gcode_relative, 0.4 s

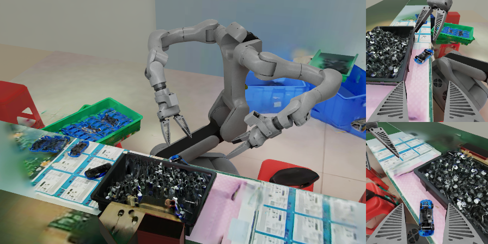R 399 281 163, -13 63 -76, 98 21 0, 101. L 205 421 163, 56 -43 -71, -61 -79 -1, 100. Camera 837 1549 1178, -28 -78 -56, -94 34 0

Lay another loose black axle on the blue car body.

T1 G91 G1 X-0.4 Y-0.2 Z0.5 A0.0 B0.0 C0.0 S102.4
T2 G91 G1 X0.0 Y0.0 Z0.0 A0.0 B0.0 C0.0 S101.4
